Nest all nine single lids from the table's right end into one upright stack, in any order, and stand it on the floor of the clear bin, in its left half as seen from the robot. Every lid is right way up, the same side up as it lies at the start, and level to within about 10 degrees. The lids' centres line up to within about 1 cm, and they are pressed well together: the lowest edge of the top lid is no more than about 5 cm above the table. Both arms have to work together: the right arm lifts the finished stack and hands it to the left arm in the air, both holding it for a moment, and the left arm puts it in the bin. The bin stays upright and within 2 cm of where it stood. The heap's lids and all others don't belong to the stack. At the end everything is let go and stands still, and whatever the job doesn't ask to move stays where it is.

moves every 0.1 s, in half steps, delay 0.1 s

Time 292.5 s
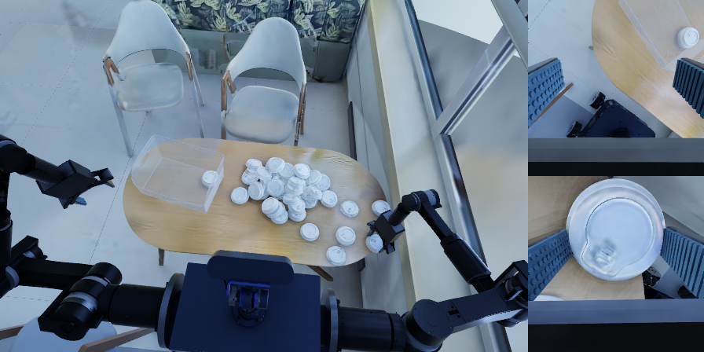C557 R626822376500600499541499409072 L382719375503595531582479554086

R469458511500498500500
R435454516500496500500
R410464523500492500500
R398476526500492500500
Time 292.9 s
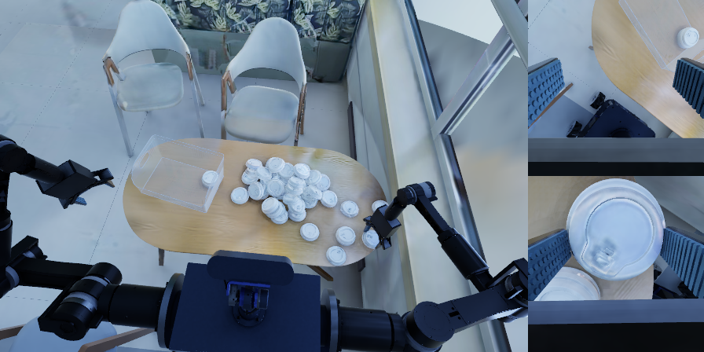C557 R615814379500600499543499410072 L382719375503595531582479554086

R394484525500492500500
R398490524500492500500
R435514516
R469536507
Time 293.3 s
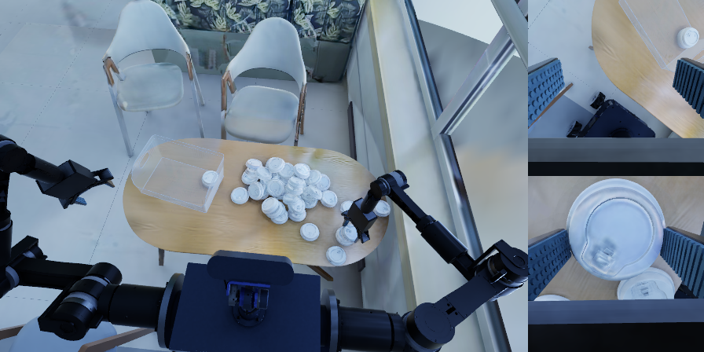C557 R595813384499600499548500412072 L382719375503595531582479554086

R490536501
R496528500
R500514500
R500504498
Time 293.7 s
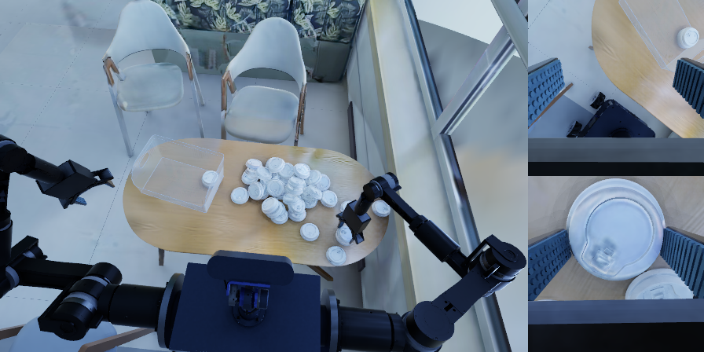C557 R594818383500600499547499412072 L382719375503595531582479554086

hold
hold
R500500500500498500514
R500500500500498500512
R500486498500502500510
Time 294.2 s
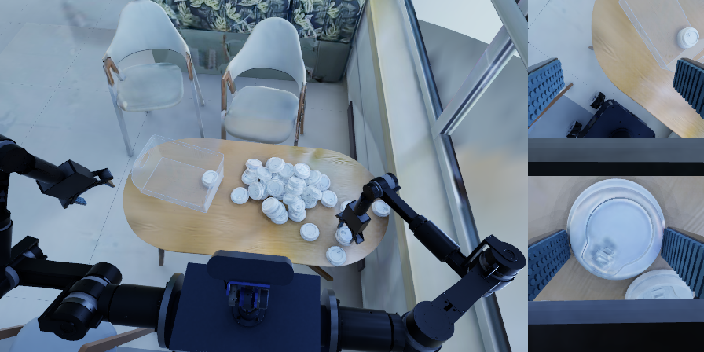C557 R594818383500600499547499412078 L382719375503595531582479554086

R498472498500502500505
R481474468500502500500
R464484437500506500500
R458496424502506500500
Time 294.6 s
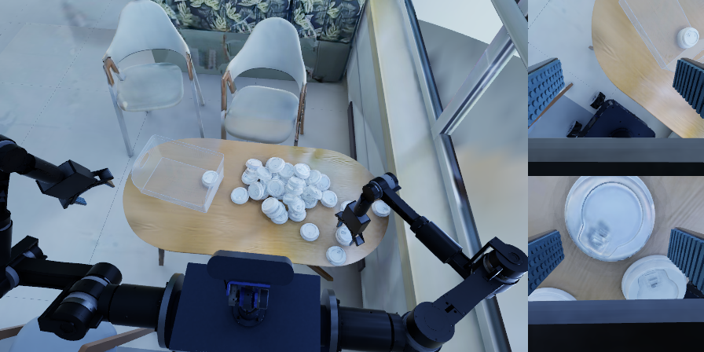C557 R590814377500600499544499410081 L382719375503595531582479554086

R458506422502504500500
R470506441500504500500
R482504464
R490502483
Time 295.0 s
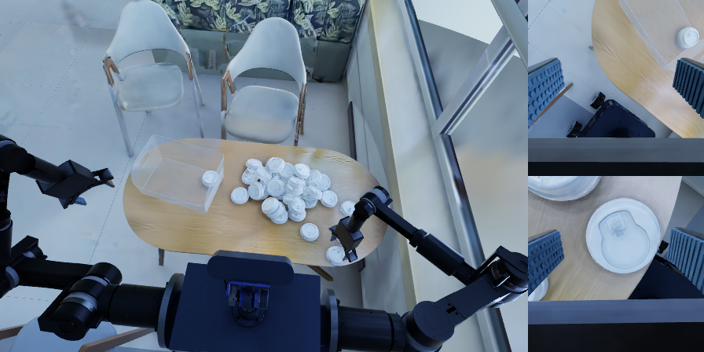C557 R584815364500600499541499409081 L382719375503595531582479554086

R498502496
hold
hold
R498516496500508500500
R495532492500514500500
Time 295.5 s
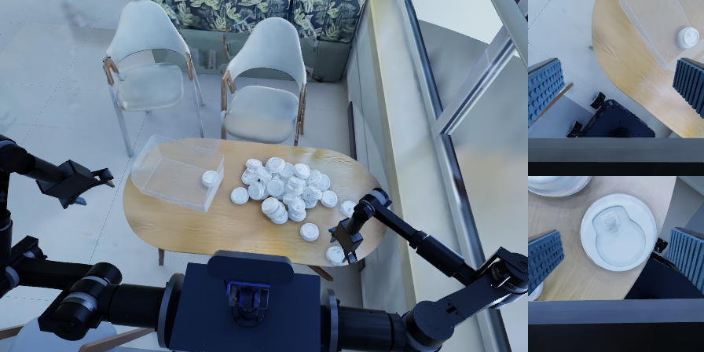C557 R583816364500600499538499408081 L382719375503595531582479554086

R497538492500512500495
R500536496500508500495
R500522498500504500495
R500508500500500500493
